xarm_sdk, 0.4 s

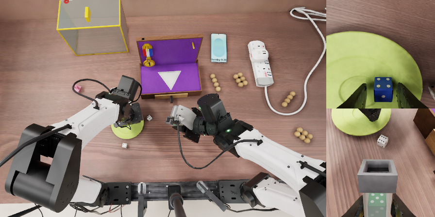R 228 -14 76, 23 66 -72, 94 -34 -1, 22. L 266 155 22, 9 -5 -99, 25 -97 7, 31. Camera 63 33 785, 30 0 -95, -1 -100 -1
right.set_servo_cartesian([228.1, -14.3, 76.0, -179.1, -44.3, 69.2])
right.set_gripper_position(192)
left.set_servo_cartesian([265.7, 154.7, 21.7, 175.7, -4.4, 14.6])
left.set_gripper_position(269)

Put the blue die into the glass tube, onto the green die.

right.set_servo_cartesian([228.1, -14.2, 75.8, -179.0, -44.3, 69.3])
right.set_gripper_position(99)
left.set_servo_cartesian([269.2, 155.2, 29.6, 174.9, -6.1, 15.6])
left.set_gripper_position(280)
